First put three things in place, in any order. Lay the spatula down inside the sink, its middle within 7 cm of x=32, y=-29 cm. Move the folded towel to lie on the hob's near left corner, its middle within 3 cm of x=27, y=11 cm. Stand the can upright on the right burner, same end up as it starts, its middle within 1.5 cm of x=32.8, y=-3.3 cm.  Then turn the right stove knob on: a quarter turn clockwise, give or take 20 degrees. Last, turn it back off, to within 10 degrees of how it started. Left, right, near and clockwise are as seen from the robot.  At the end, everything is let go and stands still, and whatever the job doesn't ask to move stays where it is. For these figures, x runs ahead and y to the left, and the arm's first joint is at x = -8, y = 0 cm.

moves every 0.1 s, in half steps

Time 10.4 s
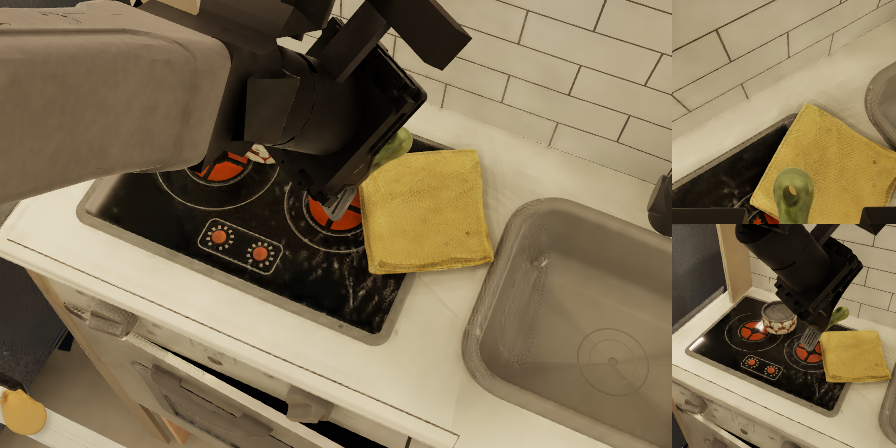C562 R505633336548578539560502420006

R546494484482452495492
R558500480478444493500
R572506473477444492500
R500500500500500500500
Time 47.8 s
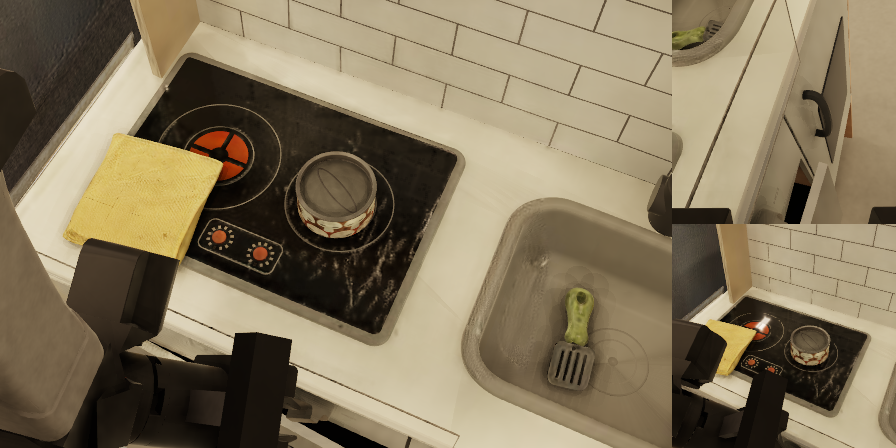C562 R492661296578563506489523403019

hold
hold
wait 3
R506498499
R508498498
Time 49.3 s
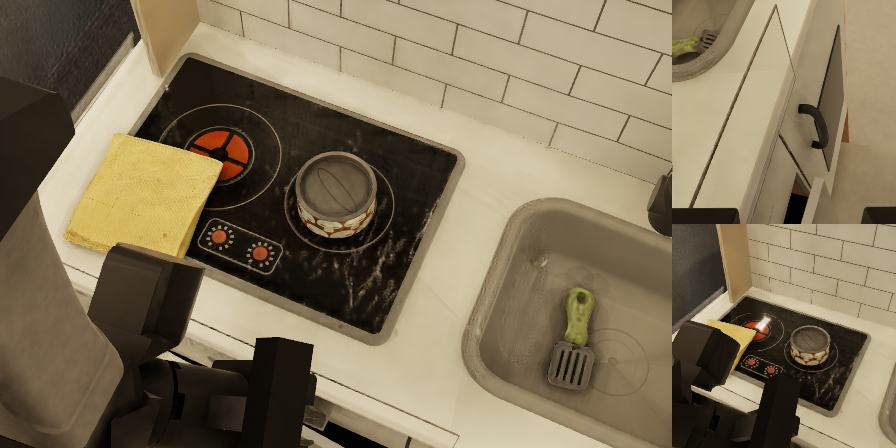C562 R496661294578563504488522403016

R507506500
R504508501
R504508501
R504508501
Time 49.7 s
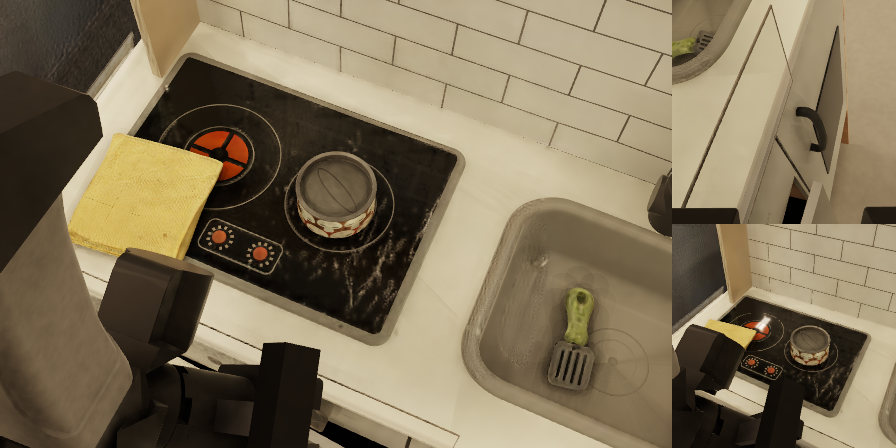C562 R497662294578562504488522403016

R503510502
R502510504
R501512503
R499512502
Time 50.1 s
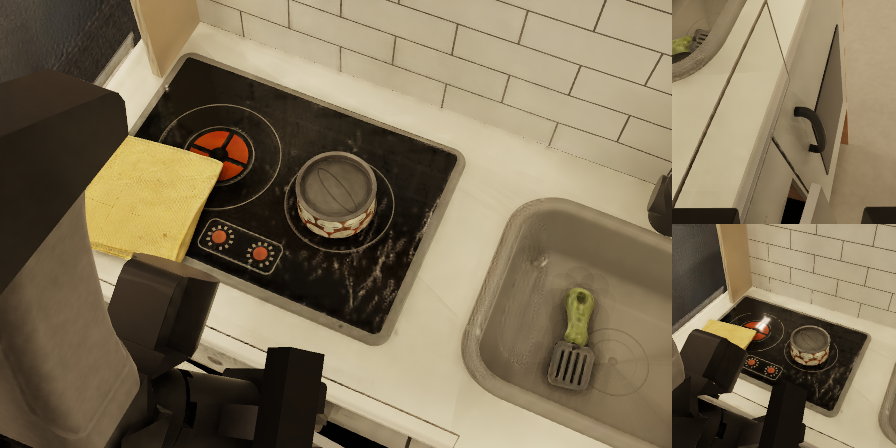C562 R497664293578562504488522403016

R499510502
R499506502
R498504503
R498504503
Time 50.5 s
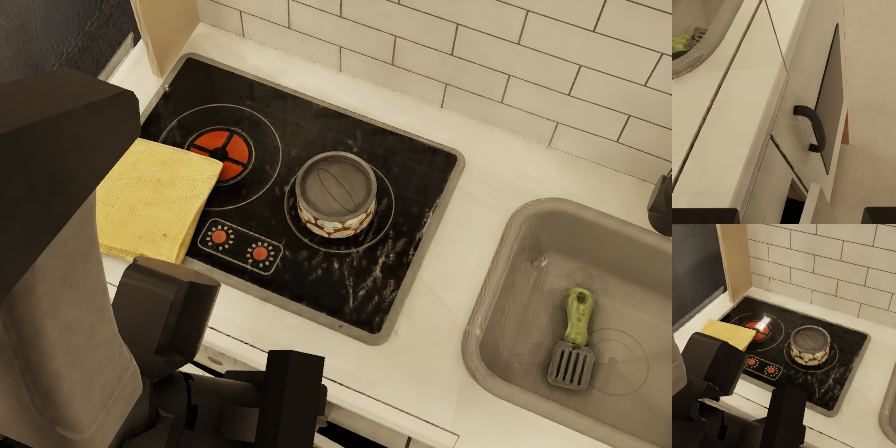C562 R497664293578562505488522403016

R498504503502498501484
R498504503502498501484
R498504499
R498504496
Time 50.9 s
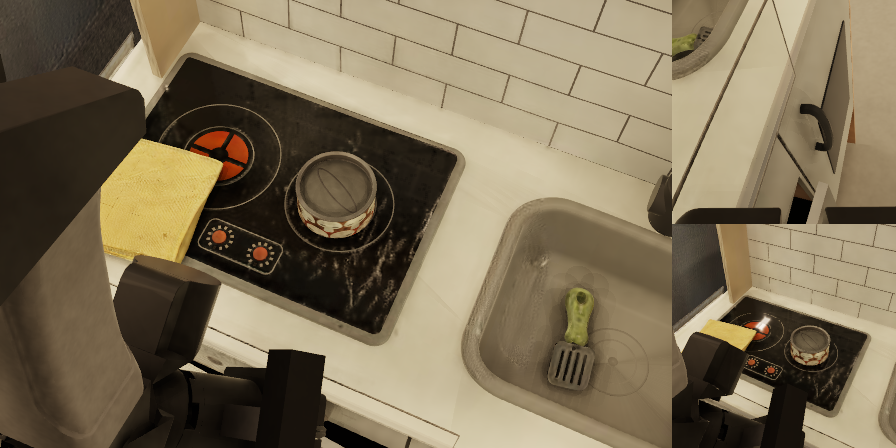C562 R498664295578562507489524404000

R497502493
R495502492
R497496491
R495488490
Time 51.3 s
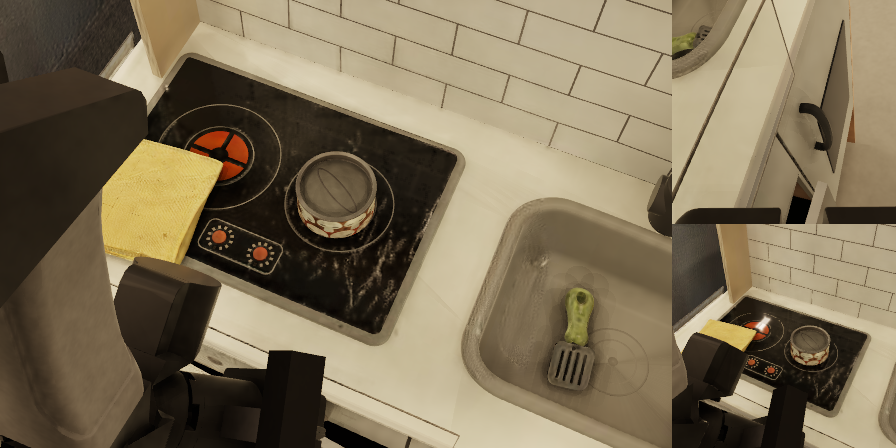C562 R497664294578562506489524403000

R494482491
R495476497
R491478499
R487482494
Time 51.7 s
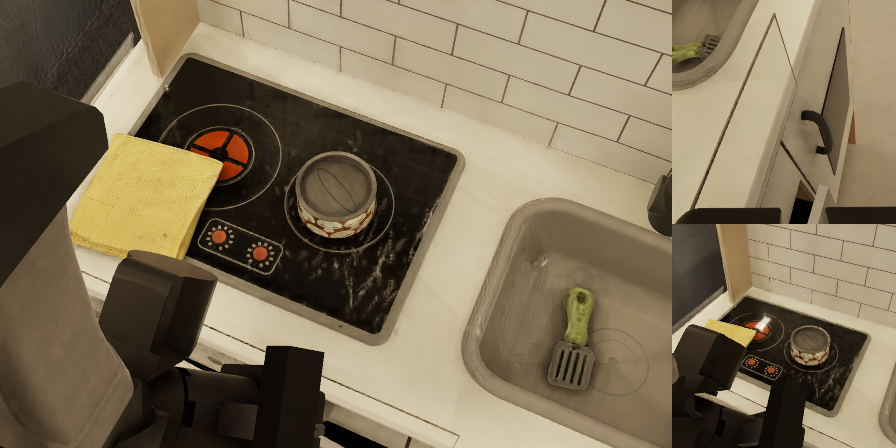C562 R497661294578562507489524404000

R483486494
R481486497494504501500
R479486499496504499500
R483484501497506498500
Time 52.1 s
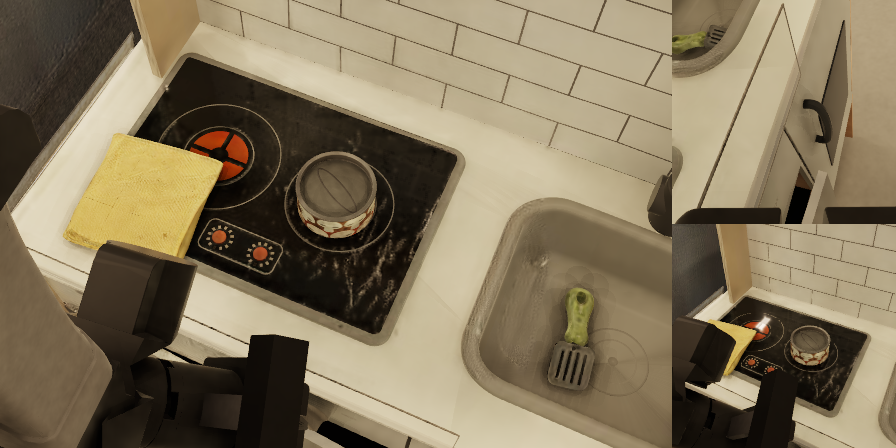C562 R494660295577564507490523403000

R484484502498506496500
R484482502498508496500
R486482503499508494500
R487480501501508496500
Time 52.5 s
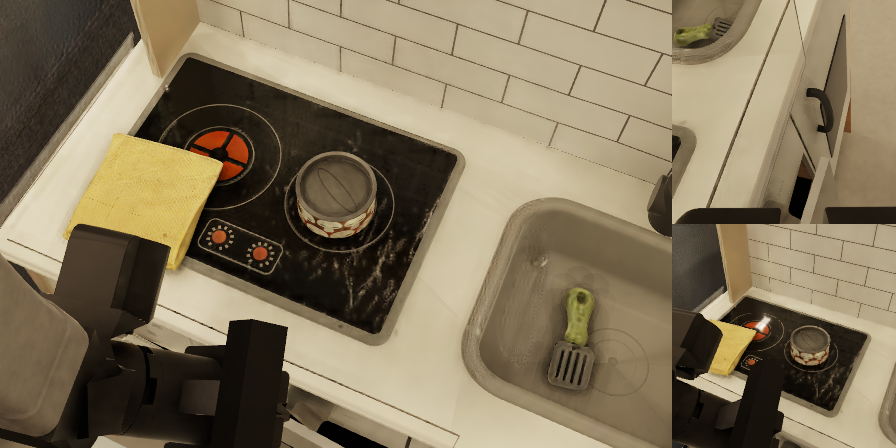C562 R490659296576565506489522403000

R492482497499506494500
R494482498499506494500
R494482506502504494500
R494480513503504495500
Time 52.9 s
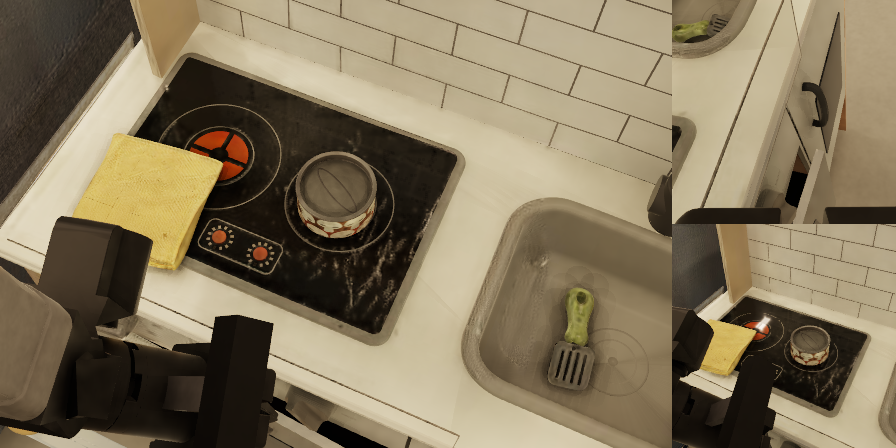C562 R488658296576565505488520403000

R497480512504504493500
R502482508503504492500
R504484505503504492500
R505486503502502494500
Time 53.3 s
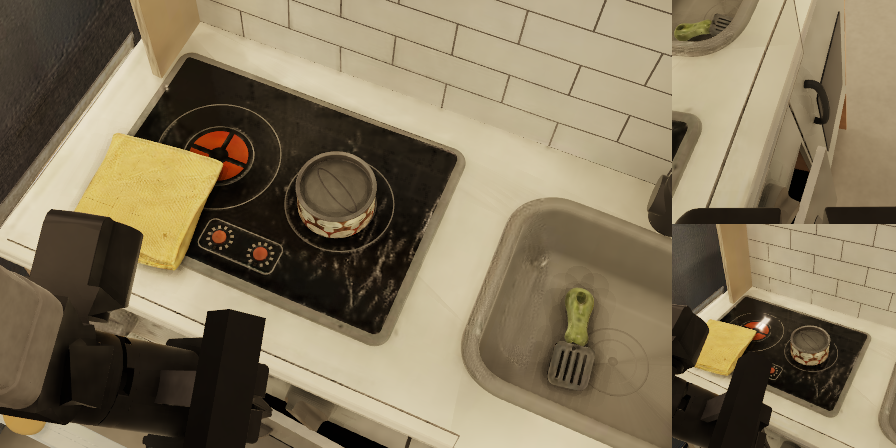C562 R487657296576565504488521403000

R506486506504502493500
R506484509504502493500
R506486509503502495500
R504490505
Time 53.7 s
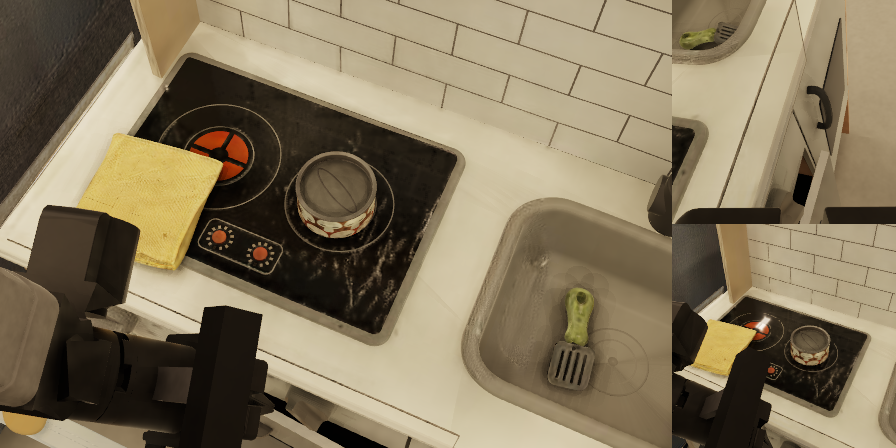C562 R488656297577563504487522403000

R503496502
hold
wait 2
R504506498
R509508497500498500500
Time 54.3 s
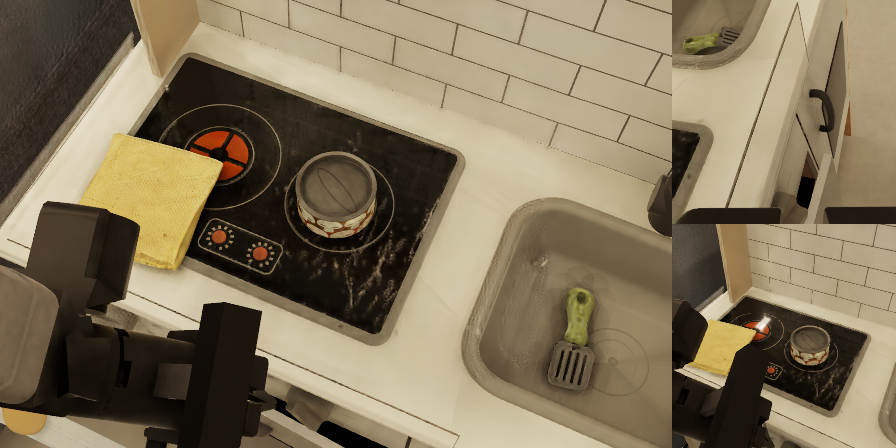C562 R488655298578563505487523403000

R515512495
R517518492
R517520489
R514520493
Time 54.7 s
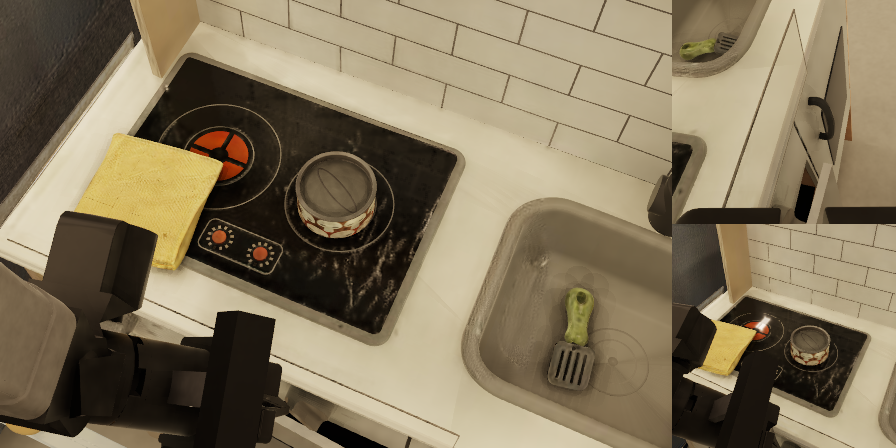C562 R491656297579561504487523403000

R513520494
R513520494
R510520495502494504500
R510520499502494504500
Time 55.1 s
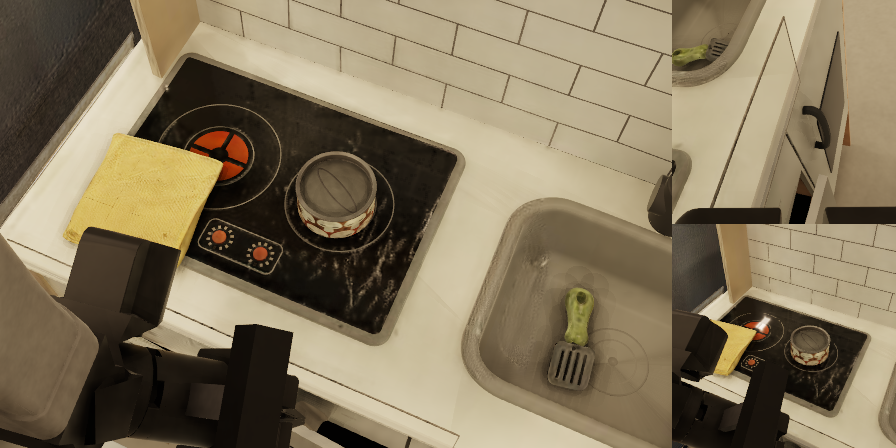C562 R494658295579561504487523403000

R505516503502494504500
R503516502502494504500
R504516498501496506500
R503518492498496506500
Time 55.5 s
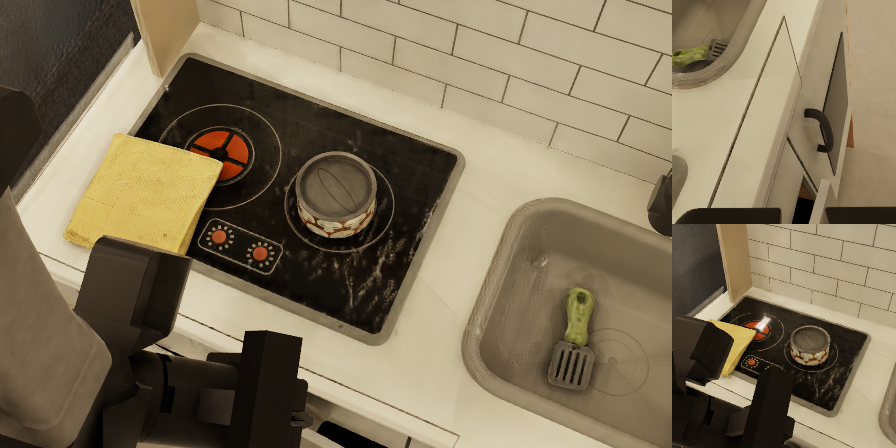C562 R495659295580560505488523404000

R502514494498496506500
R497512498501496506500
R495512497501496506500
R493512496498496506500
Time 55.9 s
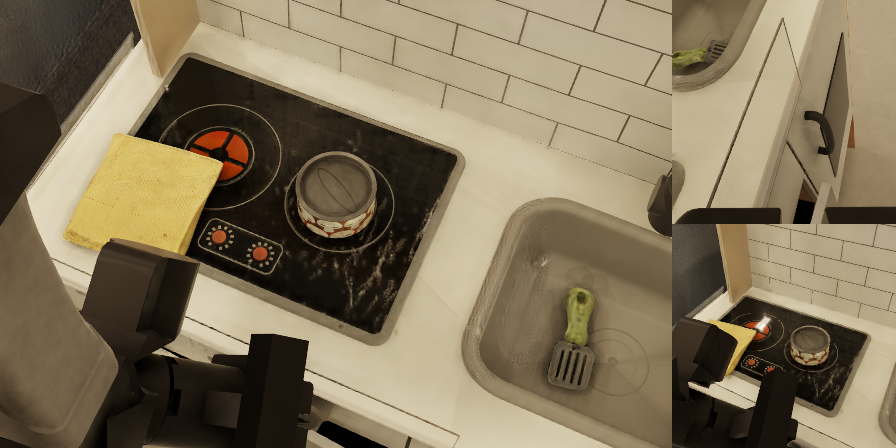C562 R496660295579561505488524404000

R494512494498496506500
R495508497
R497506498
R497504501
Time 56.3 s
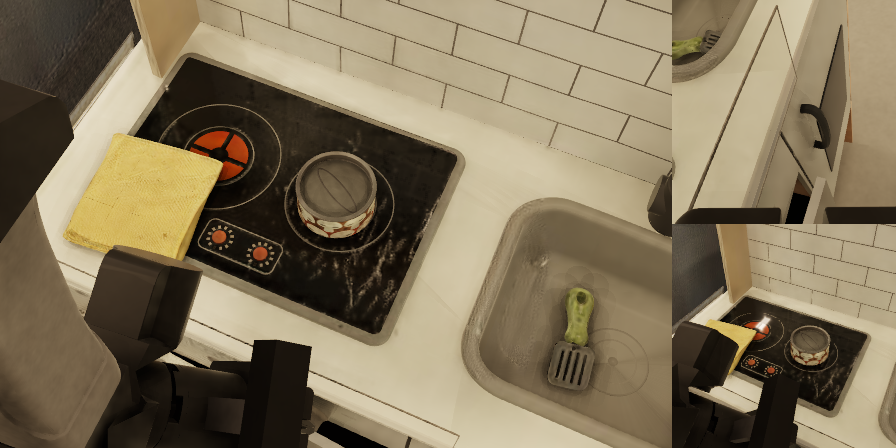C562 R495661294578562506489523403000

hold
hold
hold
hold
R501500498500502500517
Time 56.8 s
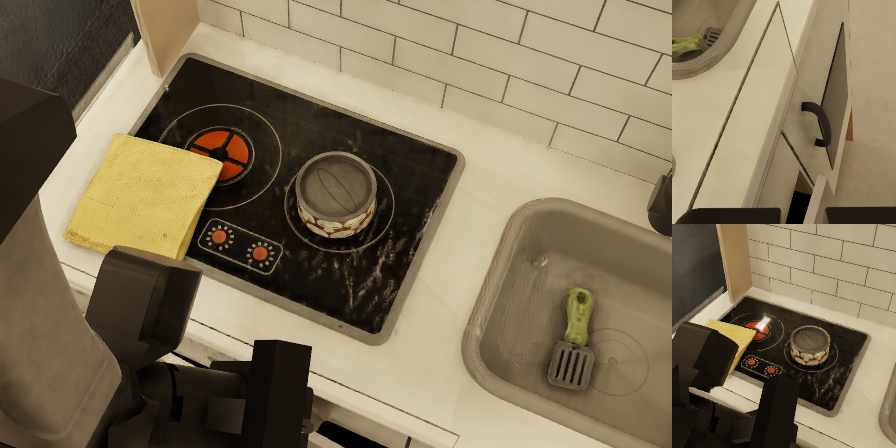C562 R495661295578563506489523403001

R501500498500502500517
R501498498500502500514
hold
hold
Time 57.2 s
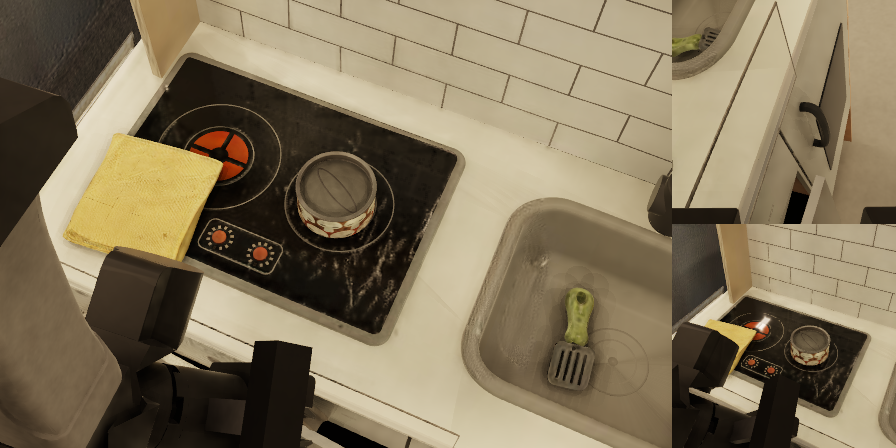C562 R495661294578563506489523403016

hold
hold
hold
R498498503
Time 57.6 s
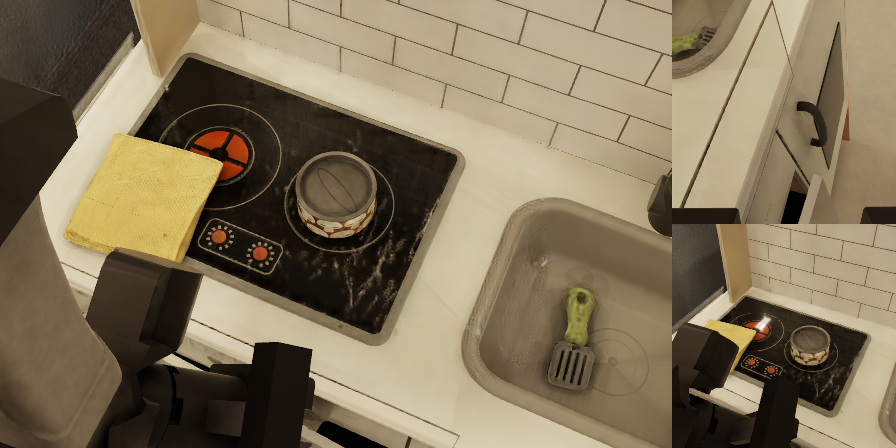C562 R495662294577563505489522403016

R496500507
R493500507
R490500508
R488502507
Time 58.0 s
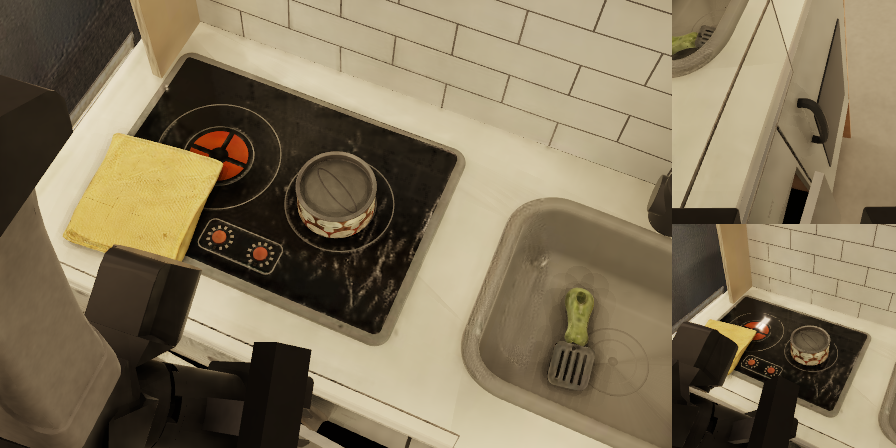C562 R495662294577563505487523404016

R490502505
R491502506
R493502507
R493502507
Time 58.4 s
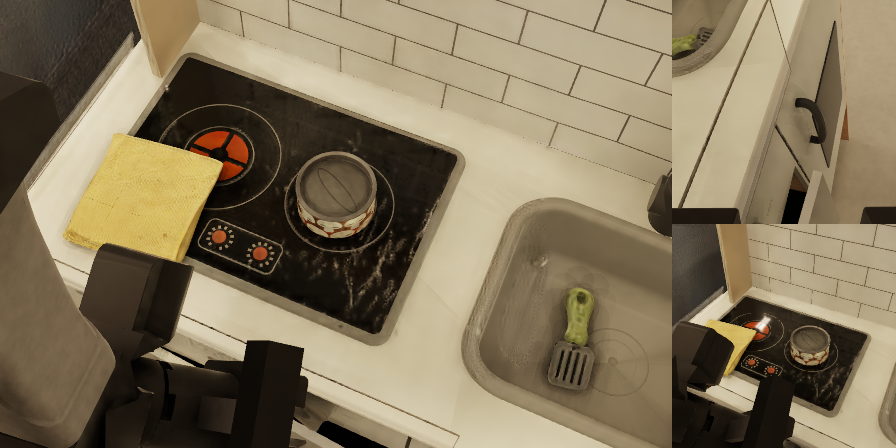C562 R494662294578563504486523404016

R493502507
R493502507
R494502506
R496502507
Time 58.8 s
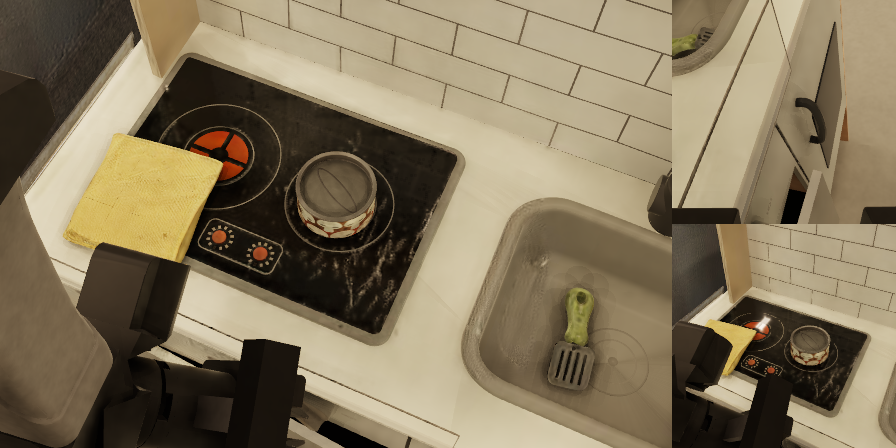C562 R494661294578562504487522403016

R496502507
R496502507
R497502505
R498502506
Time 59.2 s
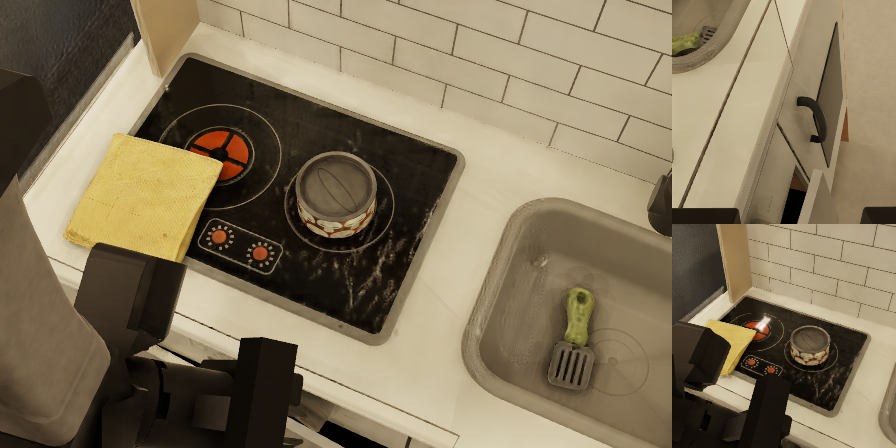C562 R493662294578562504488522403016

R498502506
R499502504
R499502504
R499502504
R499500504
R499500504
R499500504
R499500504
R499500504
R498500506
R495502508
R493502510
R491504511
R488504511
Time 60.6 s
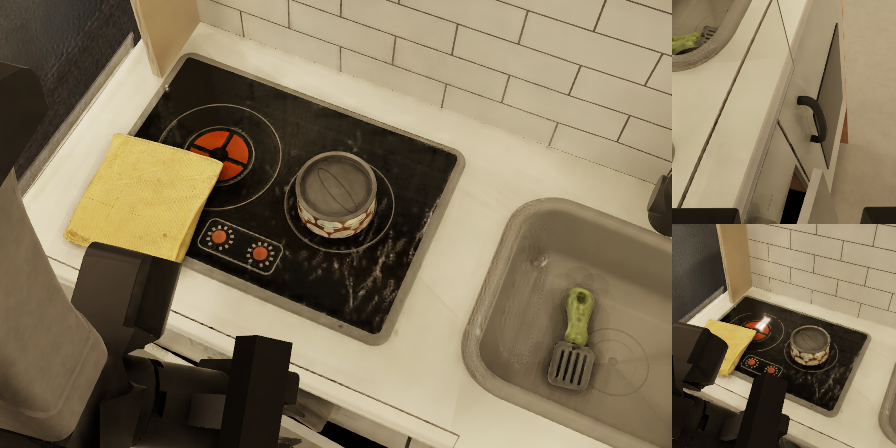C562 R493662295579561504488522403016

R488504511
R488504511
R490502512
R492500509
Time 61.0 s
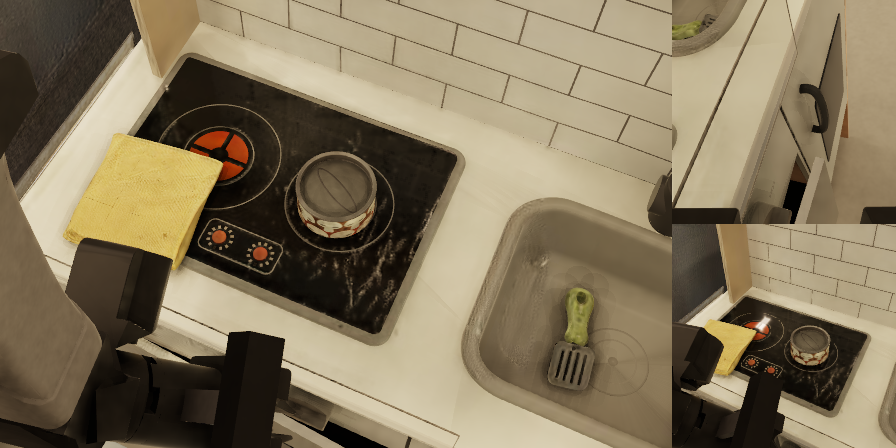C562 R491663296578563505488521403016

R497498508
R499496504
R502496504
R502496504
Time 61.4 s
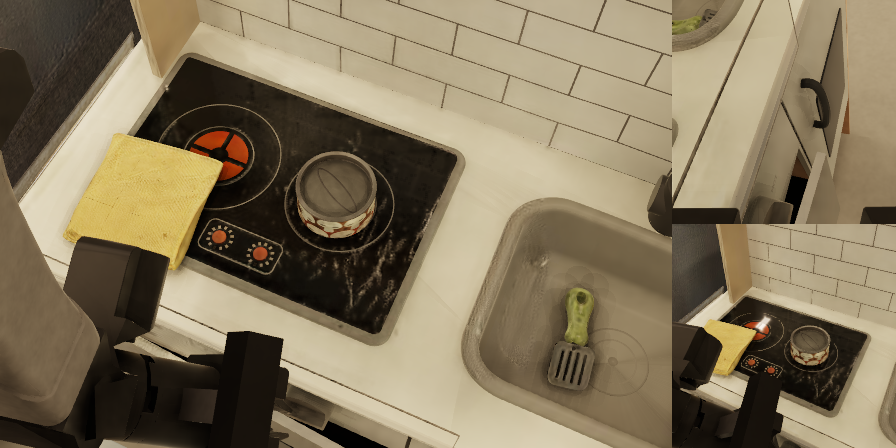C562 R491663296577563505488522403016

R502496504
R502496504
R502496504
R502496504
